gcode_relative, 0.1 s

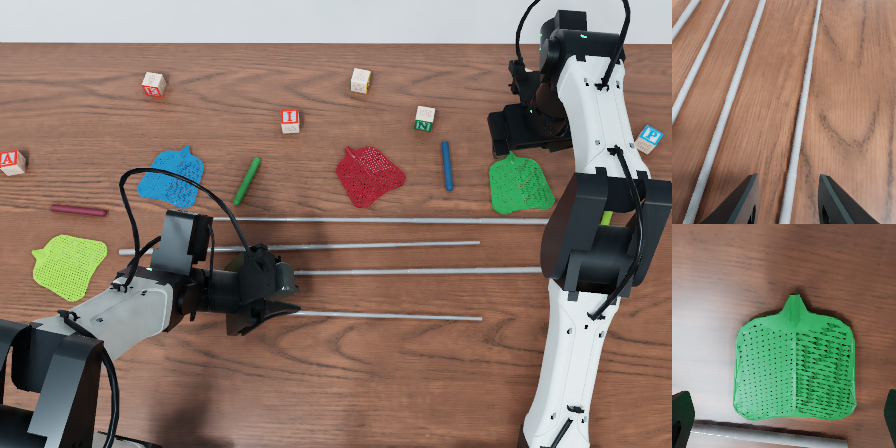R 496 -300 80, 7 2 -100, 14 -99 -1, 91. L 247 66 74, 9 -82 -57, -99 -13 4, 30. Camera 3 -16 893, 41 2 -91, 1 -100 -2

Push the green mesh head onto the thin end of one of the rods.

T2 G91 G1 X-2.2 Y-1.0 Z-1.5 A0.3 B0.4 C-1.7 S30.0
